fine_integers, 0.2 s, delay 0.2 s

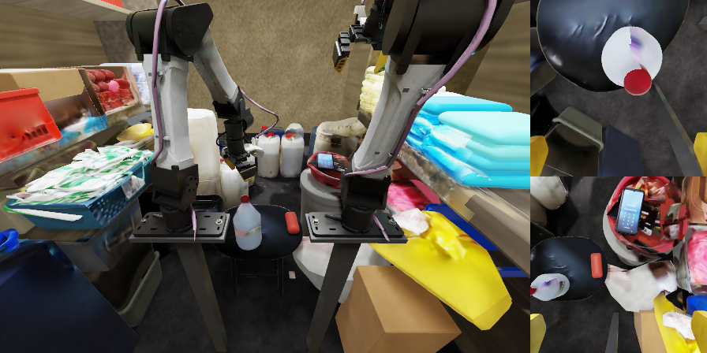R 275 -247 1086, 51 0 -86, -2 -100 -1, 94. L 279 102 755, 5 -3 -100, -80 -59 -2, 94. Camera -320 2 1114, 85 1 -53, 1 -100 0
27535,-24723,108555,-30250,317,-8226,9440,27919,10195,75481,28013,-14140,877,9440

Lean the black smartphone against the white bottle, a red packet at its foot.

27533,-24721,108556,-30250,317,-8225,9440,27670,9237,72797,27426,-15350,172,9440
